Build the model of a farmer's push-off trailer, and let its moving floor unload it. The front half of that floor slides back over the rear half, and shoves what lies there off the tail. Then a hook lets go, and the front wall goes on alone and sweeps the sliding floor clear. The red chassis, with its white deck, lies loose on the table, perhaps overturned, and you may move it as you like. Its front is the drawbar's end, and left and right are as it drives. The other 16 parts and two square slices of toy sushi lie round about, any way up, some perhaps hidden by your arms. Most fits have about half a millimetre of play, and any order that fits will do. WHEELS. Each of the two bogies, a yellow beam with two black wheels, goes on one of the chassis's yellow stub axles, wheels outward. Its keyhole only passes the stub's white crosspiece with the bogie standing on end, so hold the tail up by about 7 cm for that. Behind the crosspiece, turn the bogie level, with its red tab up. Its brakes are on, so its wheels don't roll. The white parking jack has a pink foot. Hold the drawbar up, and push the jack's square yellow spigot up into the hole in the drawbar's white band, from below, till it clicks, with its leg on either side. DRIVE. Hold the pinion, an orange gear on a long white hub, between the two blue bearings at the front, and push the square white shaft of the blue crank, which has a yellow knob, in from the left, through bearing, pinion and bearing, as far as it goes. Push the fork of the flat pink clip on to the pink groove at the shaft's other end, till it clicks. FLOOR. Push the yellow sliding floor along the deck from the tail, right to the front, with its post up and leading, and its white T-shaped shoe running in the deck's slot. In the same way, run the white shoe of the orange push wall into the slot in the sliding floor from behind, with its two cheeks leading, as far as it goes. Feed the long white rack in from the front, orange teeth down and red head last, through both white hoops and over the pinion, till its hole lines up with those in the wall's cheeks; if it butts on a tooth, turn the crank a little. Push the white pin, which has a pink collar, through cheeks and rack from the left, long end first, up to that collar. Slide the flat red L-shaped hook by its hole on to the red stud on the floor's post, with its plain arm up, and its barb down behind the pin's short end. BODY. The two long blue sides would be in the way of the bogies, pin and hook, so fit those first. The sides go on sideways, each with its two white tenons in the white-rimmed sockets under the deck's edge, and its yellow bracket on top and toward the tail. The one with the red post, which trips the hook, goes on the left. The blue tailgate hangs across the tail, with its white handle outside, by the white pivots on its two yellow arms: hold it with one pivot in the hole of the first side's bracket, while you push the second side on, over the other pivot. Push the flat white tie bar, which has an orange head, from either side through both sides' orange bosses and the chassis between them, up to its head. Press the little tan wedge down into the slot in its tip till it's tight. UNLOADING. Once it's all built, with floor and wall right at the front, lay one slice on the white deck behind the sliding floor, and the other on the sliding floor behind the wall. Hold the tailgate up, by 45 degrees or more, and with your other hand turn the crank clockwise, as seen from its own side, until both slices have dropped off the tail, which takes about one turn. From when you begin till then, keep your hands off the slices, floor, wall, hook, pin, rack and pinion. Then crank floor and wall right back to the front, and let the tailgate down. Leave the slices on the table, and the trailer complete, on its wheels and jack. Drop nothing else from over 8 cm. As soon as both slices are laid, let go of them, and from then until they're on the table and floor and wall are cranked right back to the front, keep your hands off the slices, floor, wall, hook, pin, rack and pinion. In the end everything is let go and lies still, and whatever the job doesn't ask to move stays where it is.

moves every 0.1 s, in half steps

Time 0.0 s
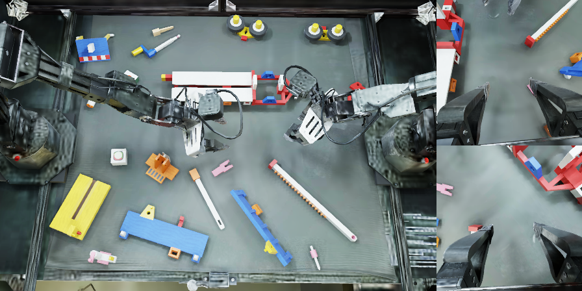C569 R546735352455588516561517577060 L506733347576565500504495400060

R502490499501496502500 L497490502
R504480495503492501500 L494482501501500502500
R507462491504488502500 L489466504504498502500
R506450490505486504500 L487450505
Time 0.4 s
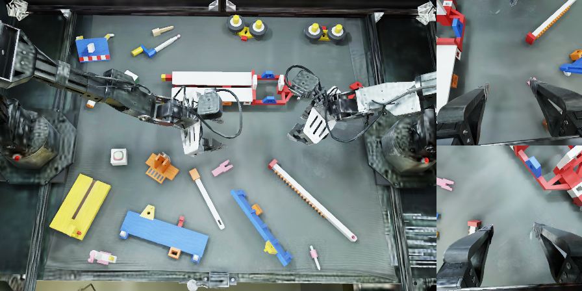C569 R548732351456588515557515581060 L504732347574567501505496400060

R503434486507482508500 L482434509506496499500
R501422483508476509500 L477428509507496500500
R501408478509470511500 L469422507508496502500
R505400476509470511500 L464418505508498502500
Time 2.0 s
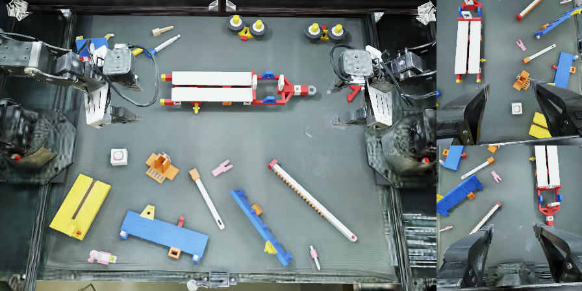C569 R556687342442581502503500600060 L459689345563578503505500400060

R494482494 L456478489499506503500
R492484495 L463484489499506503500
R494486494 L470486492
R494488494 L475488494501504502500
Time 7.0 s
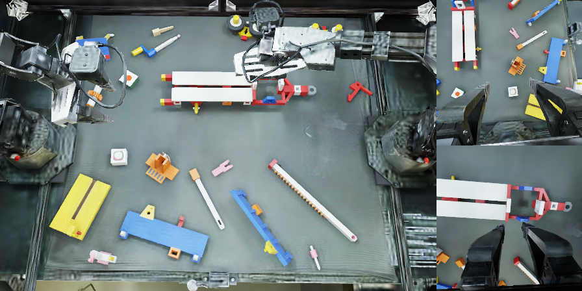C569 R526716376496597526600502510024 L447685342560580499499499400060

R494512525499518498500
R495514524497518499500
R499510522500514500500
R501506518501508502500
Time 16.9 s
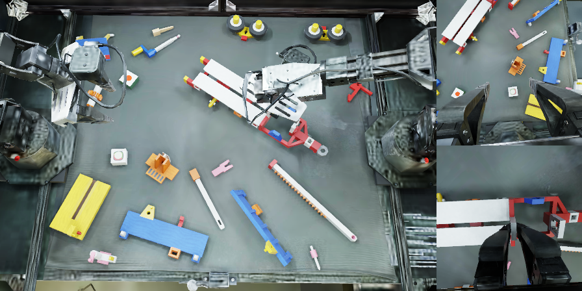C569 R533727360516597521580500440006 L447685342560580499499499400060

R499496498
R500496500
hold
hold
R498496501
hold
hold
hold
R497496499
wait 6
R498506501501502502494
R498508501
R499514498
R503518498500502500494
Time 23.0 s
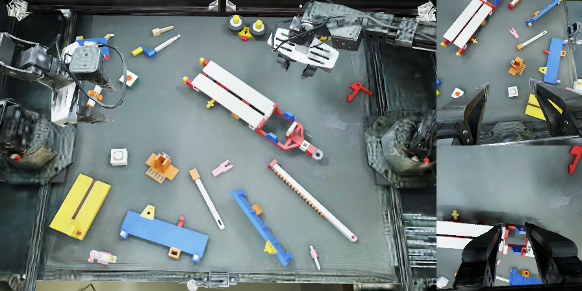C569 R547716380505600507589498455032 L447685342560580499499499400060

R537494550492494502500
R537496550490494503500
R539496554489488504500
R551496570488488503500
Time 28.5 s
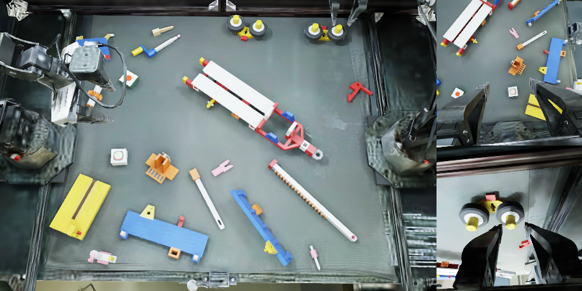C569 R585736429499596473600499492032 L447685342560580499499499400060

R496514493
R496516493
R494510494
R495504496
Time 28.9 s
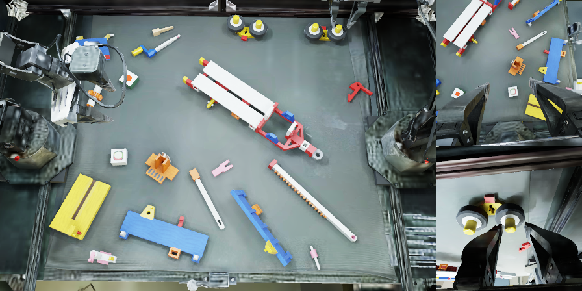C569 R585738428499596473600499492032 L447685342560580499499499400060

R496502498
R493500497
R493502497
R493500497
R495500496
R496500498
hold
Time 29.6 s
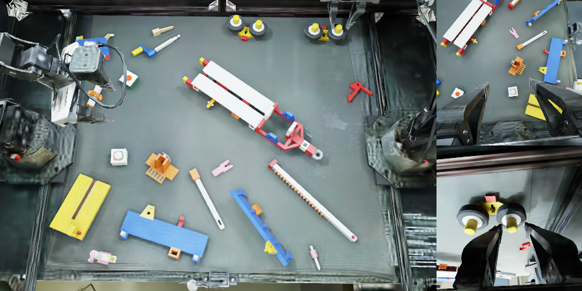C569 R585738428499596472600499493032 L447685342560580499499499400060

hold
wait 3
R500500500500500500468
R500500500500498500468
R500500500500498500481
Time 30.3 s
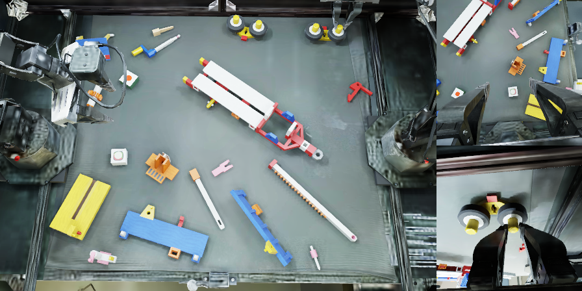C569 R585738428499596472600499493015 L447685342560580499499499400060

R501498502500500500486
R500500500500500500486
R498500501500500500486
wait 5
R498490501 L505508509501502502465
R500478500 L509512515501504502465
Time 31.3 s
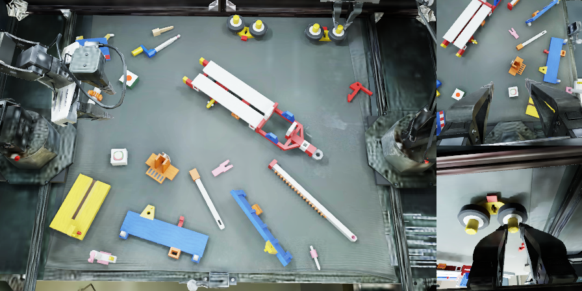C569 R585738427500596471600498494015 L448685343560580498498499400038

R499462503 L516522527502506503478
R499448505 L521532532502510508500
R487440522514506508490 L526542543503512512500
R477434535526510512490 L529546545501514513500
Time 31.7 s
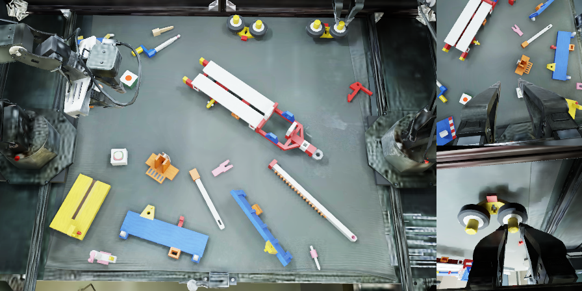C569 R584733428499596472600499493015 L452690349556583496490502401026

R468444547535512519490 L532550550499516514500
R466454555540514520490 L536546553501518513500
R473464544533512516490 L529530541501512509500
R479468538529510513490 L532528542501514509500
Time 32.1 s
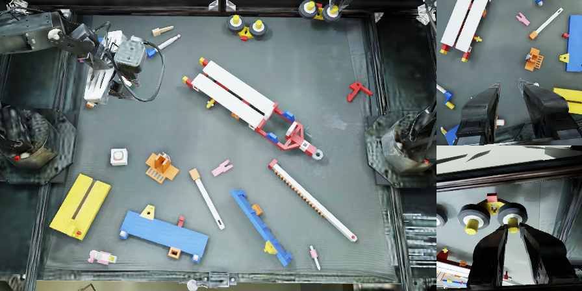C569 R579728436489599491599510487015 L457699357548587491479502402026

R479470538529508513490 L537532546502518508500
R478468541530510515490 L536536553503516510500
R480466540530510515490 L536536553503516510500
R481462542532508514490 L539536554502518511500
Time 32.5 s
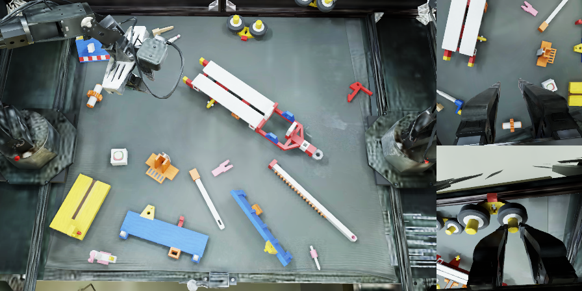C569 R575725443482598507597519485015 L463707366540591488467502406026

R482460544532508514490 L541540557503520512500
R487466529523506512490 L528522539502512508500
R489466528522506510490 L527522537502512508500
R488460535528508511490 L530528547505516509500
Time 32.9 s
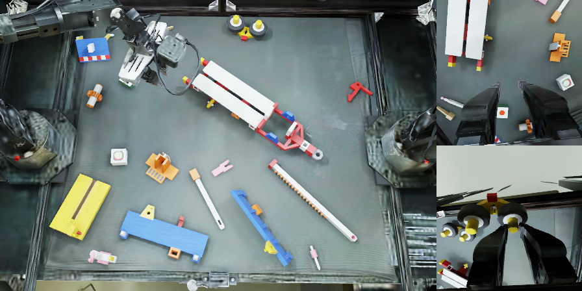C569 R573722449477595520595526485015 L469713374532594486457501410026

R485452541533508513490 L536536556504520511500
R485444546536508513490 L538538559504520511500
R486440550539508514490 L538538559504520511500
R490446541532508514490 L530526547504516507500
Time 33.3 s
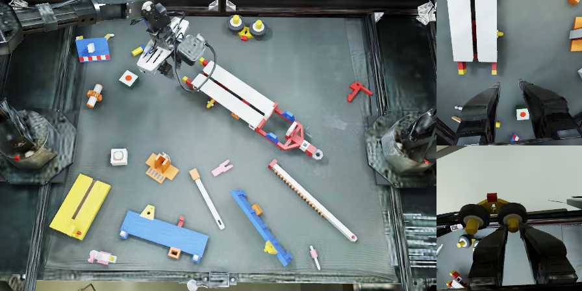C569 R570716457473588538593534487015 L475722383522596484446499416026

R491438543536508513490 L523528535503512505500
R494426548543510514490 L522536529503510505500
R494412552549508515490 L516538519
R494406552550508514490 L512534509
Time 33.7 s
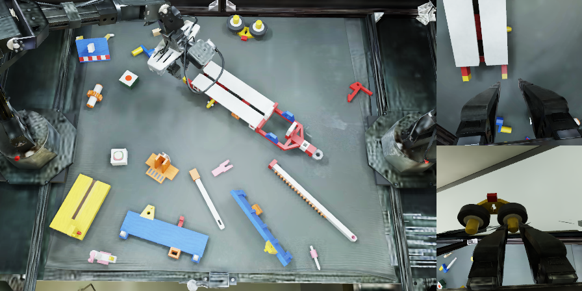C569 R569707466469575558590543492015 L478730387517597484442497419026

R498406548549508512490 L507514503
R501400544551506511490
R502426527535504507490 L497496495
R505424525536504506490 L496494493
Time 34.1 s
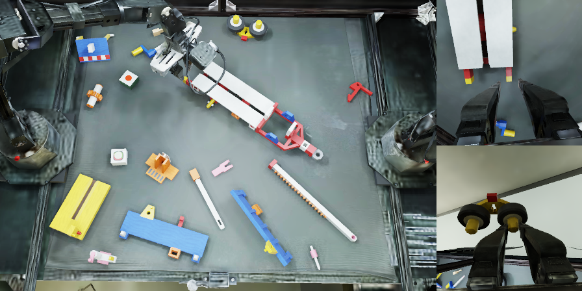C569 R568695473468558575587549500015 L479732388518597485442498419026

R505416525541504506490 L497494495
R504428519534504506490 L497494495
R506420515536504506490 L498492497
R506412515543502505490 L499490498
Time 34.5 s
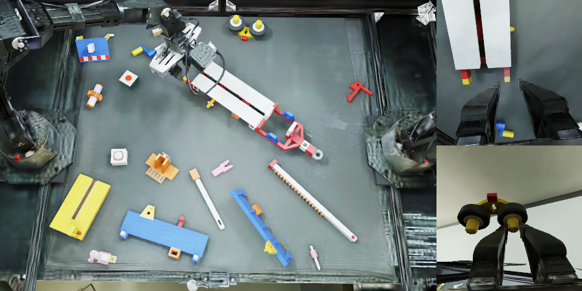C569 R568686477468542585586550508015 L478733388517597484441497419026

R506392515551502504490 L502490499
R509388511553502503490 L500494500
R508392505554502500490
R506392499554500496490
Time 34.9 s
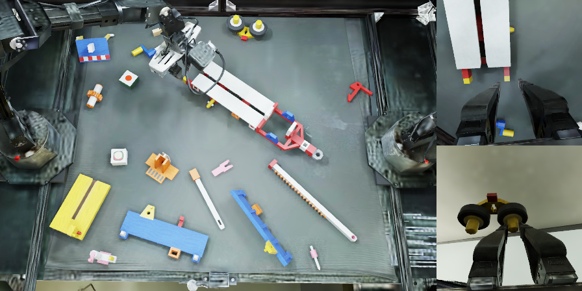C569 R569671480469517594587546520015 L478732387518597485441498419026

R505396492554500496490
R501396486552500494490
R497402479551498493490
R495404475551498493490
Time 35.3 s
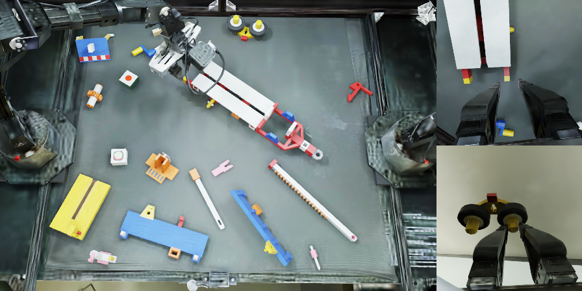C569 R568657480468491594588534533015 L478732387518597485441498419026

R491412470550498491490
R489416467551498488490
R486422462550498486490
R481434460547496486490
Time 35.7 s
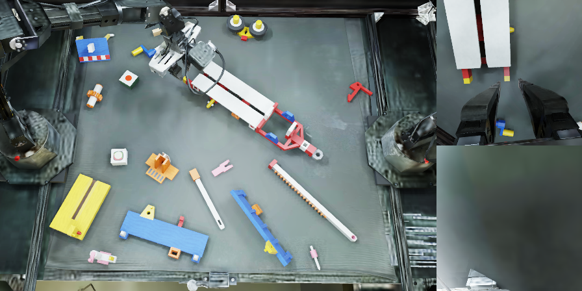C569 R565645475465468588590515542015 L478732387518597485441498419026

R475444459546494484490
R473452458545494482490
R468466458543494482490
R465474458543494482490
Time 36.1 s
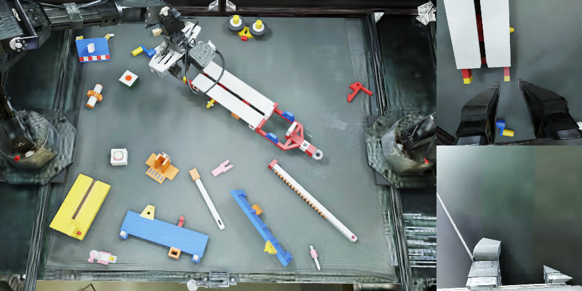C569 R560637469457451575589492546015 L478732387518597485441498419026

R460486456542494480490
R458490453542492480490
R456500454539492479490
R455504452539490479490
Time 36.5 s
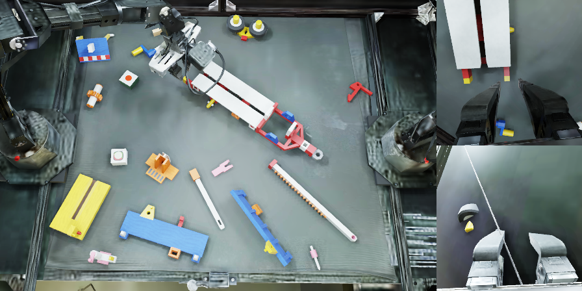C569 R552635461446441560584468544015 L478732387518597485441498419026

R454510451539490479490
R454516451538490477490
R456522449538488477490
R453528449538486477490
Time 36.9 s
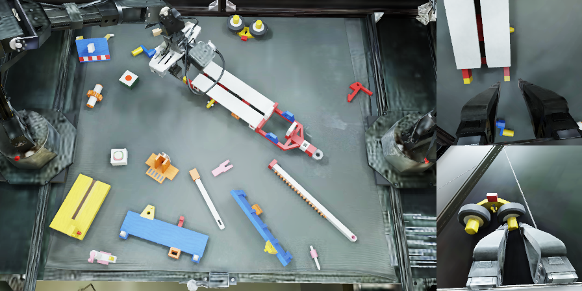C569 R543639453433439542574446540015 L478732387518597485441498419026

R455534448537486480490
R455536448538486482490
R457540447538484482490
R459546447537482480490
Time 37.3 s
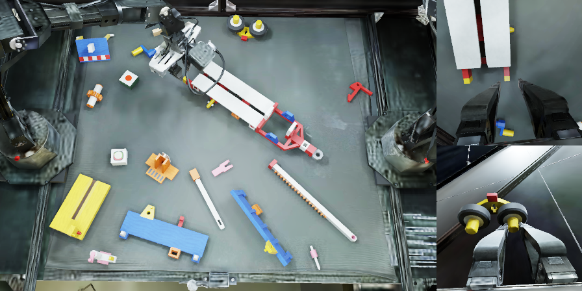C569 R534647444421442521562428531015 L478732387518597485441498419026

R476528463525488487490
R479532466523488491490
R476540461526486489490
R481534467523488491490
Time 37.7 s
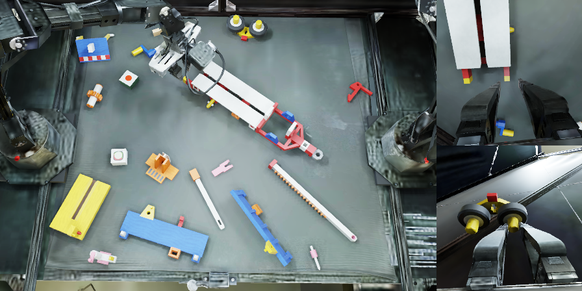C569 R530654438416447508553419524015 L478732387518597485441498419026

R482536466523486491490
R482546462526484489490
R487542466522486489490
R487544463520484490490
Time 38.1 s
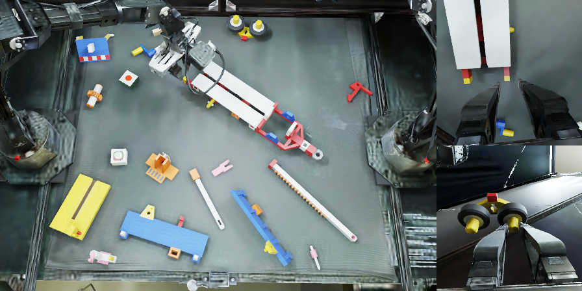C569 R526664431411455492543411516015 L478732387518597485441498419026

R489552462523482491490
R490550464521482492490
R495552464521482492490
R496558463523482491490
